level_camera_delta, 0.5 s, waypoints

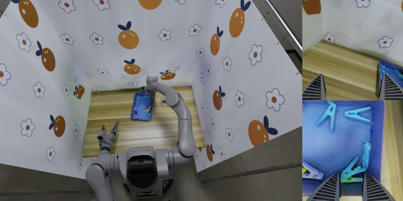R -12 1365 763, -1 100 6, 11 -6 99, 48. L -333 1232 468, -4 40 91, 94 -31 18, 119. Camera 1385, -1 88 48, 100 1 0

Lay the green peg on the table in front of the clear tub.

R500492499500500500494
